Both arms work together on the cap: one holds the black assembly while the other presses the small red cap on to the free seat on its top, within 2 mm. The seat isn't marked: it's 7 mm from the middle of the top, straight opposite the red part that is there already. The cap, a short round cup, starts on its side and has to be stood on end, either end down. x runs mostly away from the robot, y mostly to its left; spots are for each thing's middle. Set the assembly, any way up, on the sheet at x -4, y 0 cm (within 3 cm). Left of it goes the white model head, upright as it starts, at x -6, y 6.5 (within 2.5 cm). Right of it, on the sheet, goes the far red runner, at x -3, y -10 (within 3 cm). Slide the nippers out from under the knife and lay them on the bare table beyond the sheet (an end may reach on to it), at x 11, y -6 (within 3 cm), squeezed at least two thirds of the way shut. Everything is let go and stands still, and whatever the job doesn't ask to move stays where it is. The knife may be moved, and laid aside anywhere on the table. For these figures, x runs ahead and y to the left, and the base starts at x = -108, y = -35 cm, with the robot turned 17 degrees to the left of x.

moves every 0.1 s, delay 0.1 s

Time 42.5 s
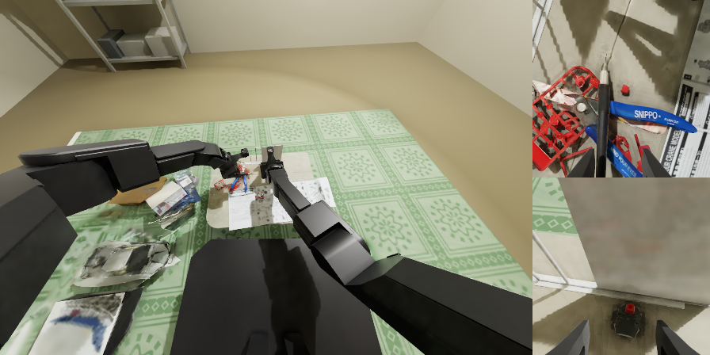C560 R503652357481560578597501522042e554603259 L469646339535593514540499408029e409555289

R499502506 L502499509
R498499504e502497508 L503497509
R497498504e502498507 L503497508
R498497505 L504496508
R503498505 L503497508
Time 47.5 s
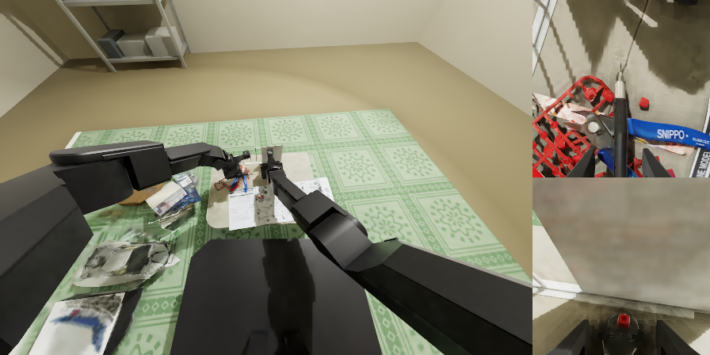C560 R503660361483561578598500522042e553598268 L470653342535592515539500408029e415558292

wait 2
L498501501
L498501501
hold
R500501500500500500470 L500501501500500501472
R500501500500500500470 L500501501500500501472
R500501500501500500482 L500500501500500500486
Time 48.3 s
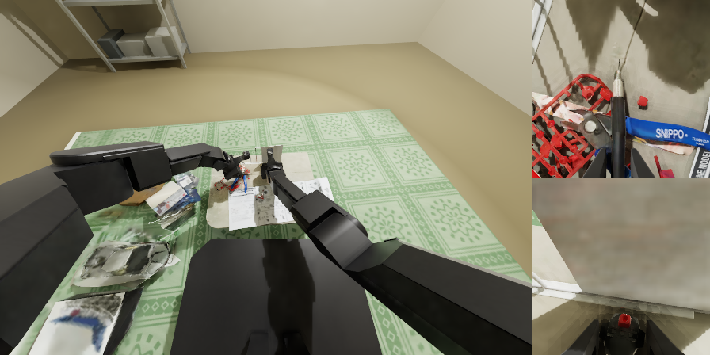C560 R503660361483561578598500522028e553598268 L470654342535592515539500408011e415558292

R500501500500500500486 L500500501500500500493
R500501500500500500486 L500500501500500500493
R500500501501500500486 L500500501500500500493
hold
hold
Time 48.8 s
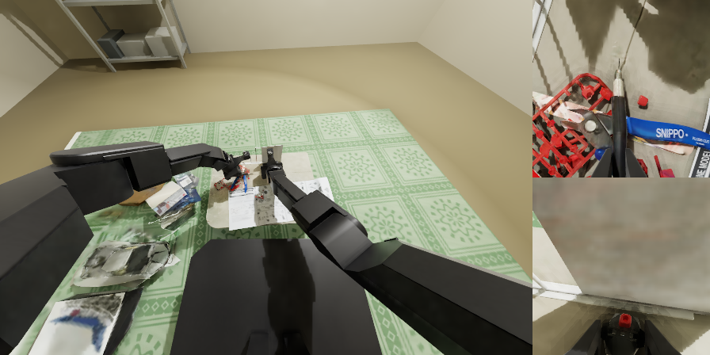C560 R503660361482560578598500522027e554598268 L470654342535592515539500408008e414558291

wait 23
R501490496 L498491495502496499493
R502479491 L495480491503492498493
R505476485502503501490 L492482480504489494493
R513485478502506501490 L490493474505486493493
R513493473502507501490 L494502466503486493493
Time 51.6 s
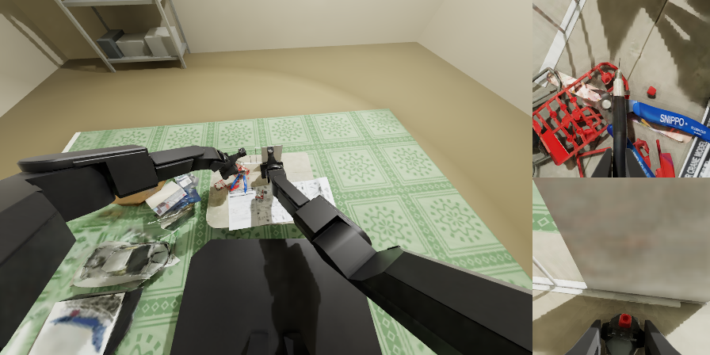C560 R504654357486561578598500518027e556601262 L466648340533591527552506415008e406558286

R513496472502508500490 L498501467504486492493
R513497472501508500490e510510476 L497496473505486492493
R513496473501508501490e511508478 L494496473505486493493
R513496473501507501490 L492498473505485493493
R513498471501508500490 L493498472505485493493
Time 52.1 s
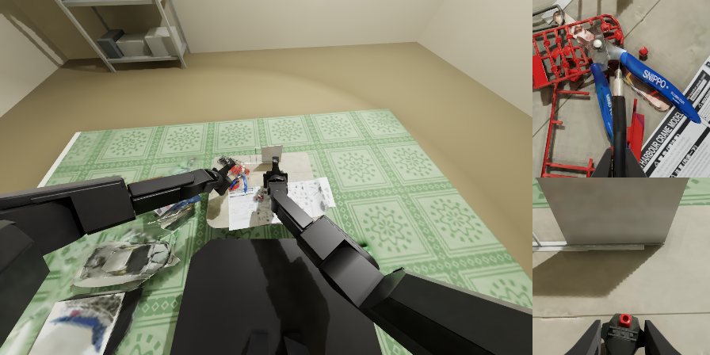C560 R511652343498561580600500502027e558606249 L461649328531584545574508434008e395563270

R512498471501508500490 L493498473505485494493
R511499472500509501490 L493498474505485494493
R511498473501510501490 L492498474505485493493
R509498473501510501490e500504480 L491498473504484493493
R509499472500510502490e501504481 L489499474504484494493
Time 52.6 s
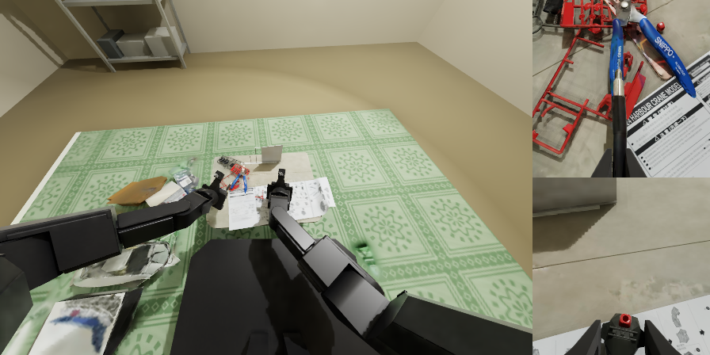C560 R518653329513561579599499485027e558609237 L455649317522576561591507459008e391570257

R508498474500508501490 L491498476505485494493
R513500472500510501490 L491501477505484494493
R511502473500509501490 L492503480505484494493
R505500483500506501490 L498503487502491495493
R504502495501503501490 L506508494500497496493
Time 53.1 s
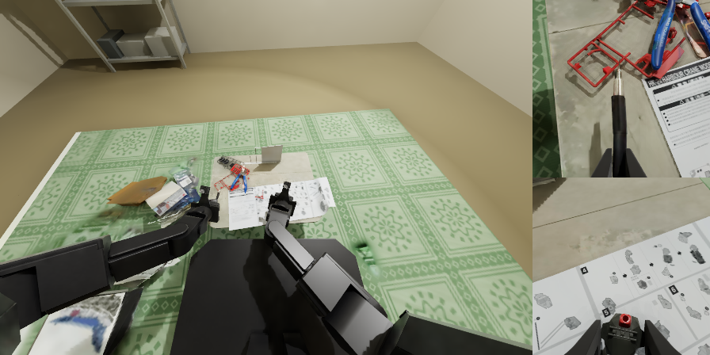C560 R522654316524562575595499470027e557610228 L448650306508568572599503486008e390575244

R505504500e506501505 L507511500501499497493
R505508498e507501507 L504517498
R504505501 L497520496
R506505503501501499490 L495516498
R506506502 L497513499
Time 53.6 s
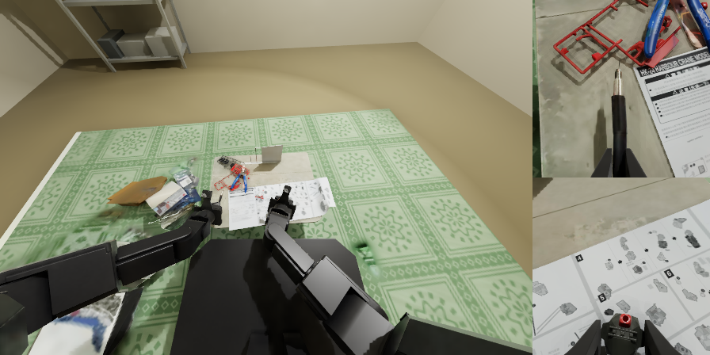C560 R522655314525561575595501468027e557610227 L450654305510567573599500486008e392578242

R505506501 L499512499
R505506501e506501508 L499513498
R504506501e506501509 L498513498
R504502504 L498511498
R506502503 L499507498
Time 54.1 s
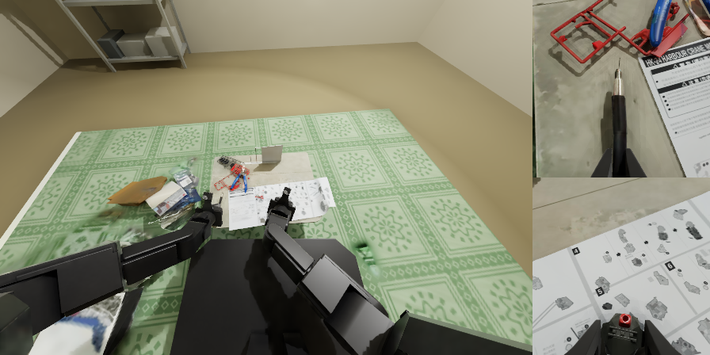C560 R522657313526561575594501467027e557610228 L449658305510567573599501486008e393579242

R506502502 L499505499
R506502502 L500504499
R505502502 L499504499
R505502502 L500504499
R504501502 L500504499
R502501502 L500503500
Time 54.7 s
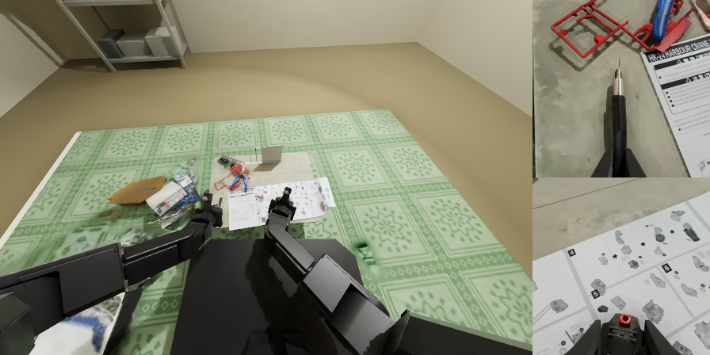C560 R523658313526561575594500467027e558610228 L449659305509568573599500487008e394580241

L499502500
hold
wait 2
R500502500 L500501500500499500514
R500504500 L500501500500499500514
R501503500499501500514 L501497500500500500512
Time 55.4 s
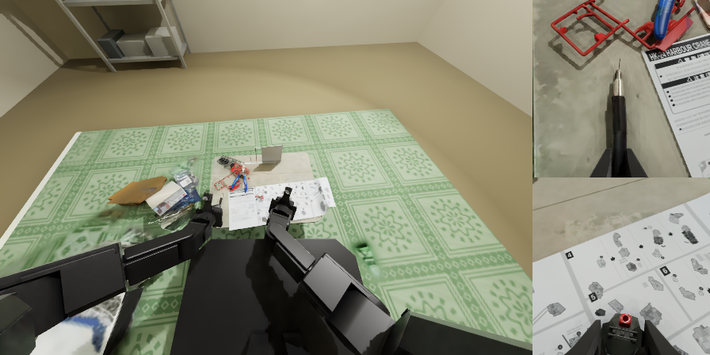C560 R523658314526560575594500467027e558610229 L449659305509568573599500488014e394580241

R500502500 L501493500
R499500502501500500513 L501489500
Re504501507 L504485501
R500489500499497500500e516500511 L503484503
R500474504501491498500 L500484504
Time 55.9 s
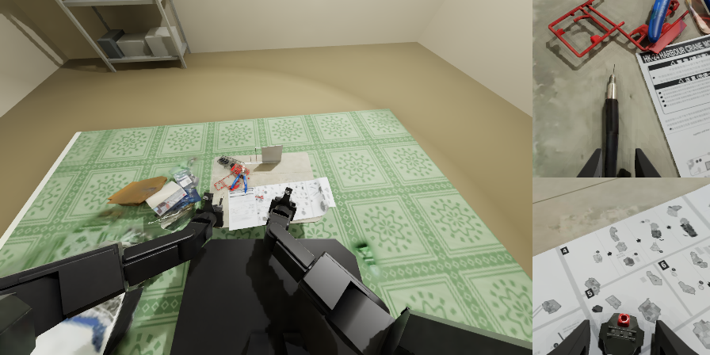C560 R523659313526562574594500467041e560610230 L450657304509569572599499489020e394580241

R501476506503486499500 L500484507
R498486505502482500500 L502485508501501501500
R499493502501481499500 L503486512500502501507
R500494501501482499500 L505485516500502501507
R499494501501482499500 L505487515500501502507
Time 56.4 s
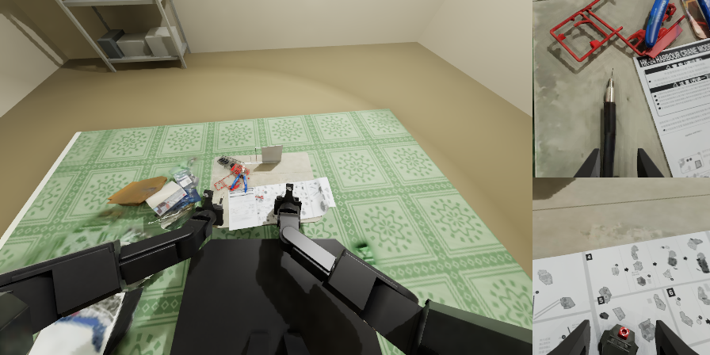C560 R524653315507562578600496494041e576607235 L451655304508572569599500489024e393579242

R498494501500481500500 L508489514500502501505
R499495500500481500500 L510490514500502501507
R501495501500482499500 L511489515500502501505
R499496500500482500500 L514489515500502500506
R498495501500481500500 L514490515500502500500
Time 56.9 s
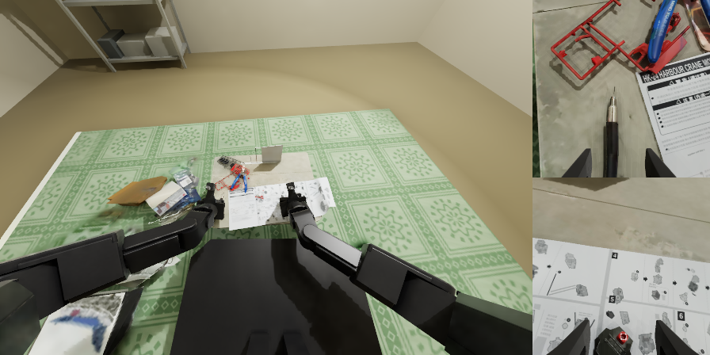C560 R523652315481563575596494529041e592602240 L451653308505576565599503489034e394578247

R500495501500482499500 L513490515500502500506
R501495501500482499500e523485513 L512490515500502501505
R499496500499483500500 L510491515500501501507
R501497500499486500500 L509492514501501501505
R501497502500489500500 L508493512501501500500
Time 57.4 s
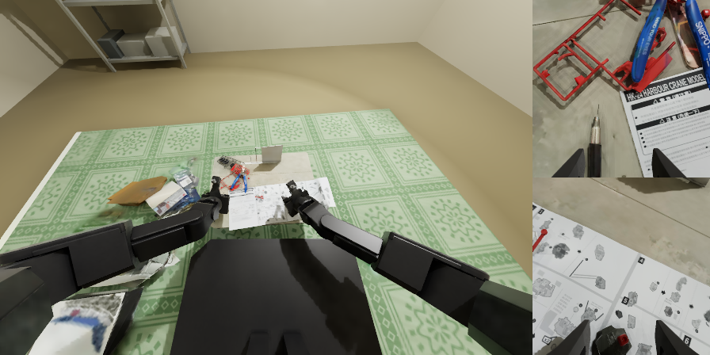C560 R523651315459565564580493559041e604594247 L455651312505579561599503489042e396578253

R500498501500490500500 L507494511500502501505
R499500498499488500500 L505494512500501501505
R501502499499488499500 L506493513501501501500
R505503502500495499500 L503496510
R503503501 L500497508
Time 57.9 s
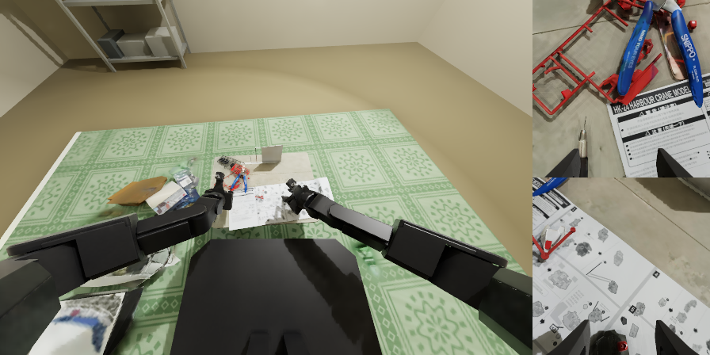C560 R522649316447565555566491574041e609589253 L458650315505581559599502488047e398578256

R499503496 L499497506
R499503495 L499497506
R499503495 L500497506
R499502497 L500497506
R499502498 L500497505
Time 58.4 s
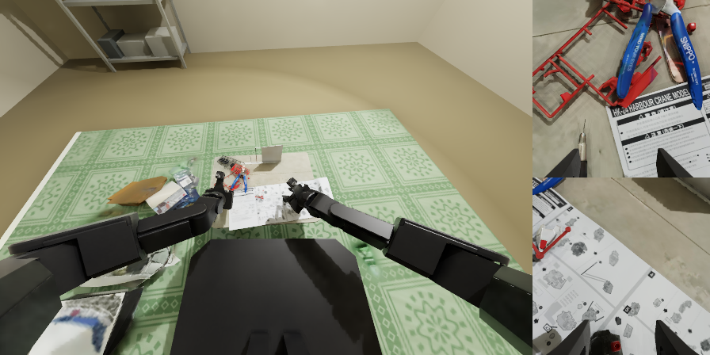C560 R522649316447565555566491574041e609588254 L458650315505580559599503487047e398578257

L499499503
hold
R500501500499492499500 L502500504499500501500
R500500500499484499500 L505499507497500501500
R506499508501482497500 L508498510498500501508
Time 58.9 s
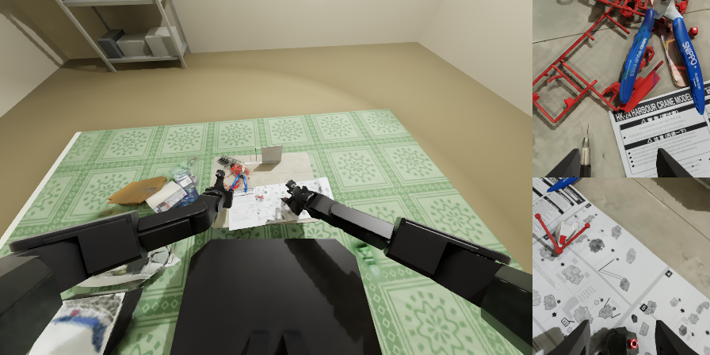C560 R520650313441566548559494580041e610587256 L458649317504581558599504487047e399578258

R509498512501483496500 L508498510498500501508
R506501508500483497500 L507500508497501501508
R505502505500483497500 L506499509497500501505
R506503507500483496500 L506499510497500501506
R507501509501482496500 L507499509497500501505
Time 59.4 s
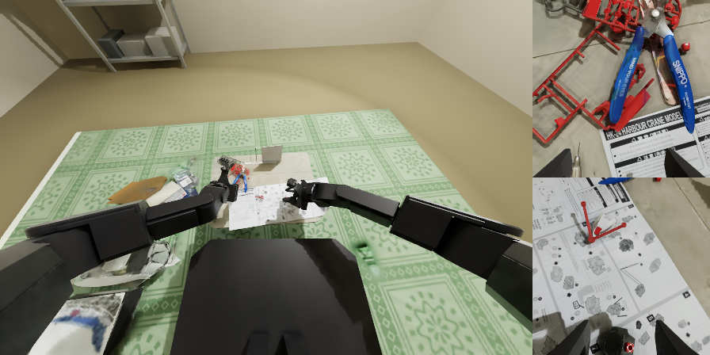C560 R521648313430567525528494596041e612578267 L461648321503584554599506487058e402577264

R507502510501482496500 L507500508497500501507
R504502509501483497500 L507500508497500501505
R501502508501483497500 L507500508497500501506
R498501506500482497500 L506500508497500500500
R498501507500481497500 L506500508497499500506
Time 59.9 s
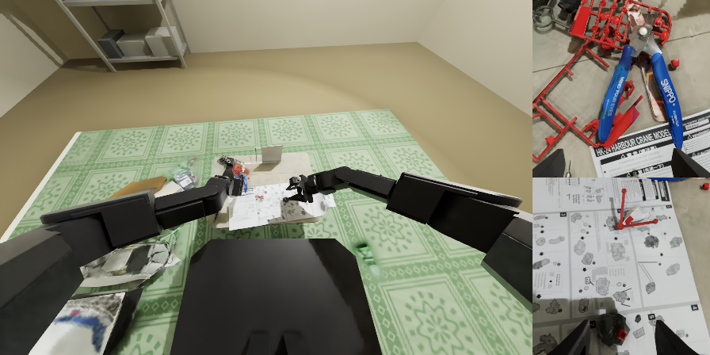C560 R523648313428569500495494600041e609570279 L464647325501587550599507486067e405576270

R500501508501482497500 L505501507496499501505
R500502508501482497500e479491524 L508500507496500501507
R500502506500482497500 L508500508496500501505
R497501507500483498500 L506501508496500501506
R498500507501481497500 L506501507496500500505
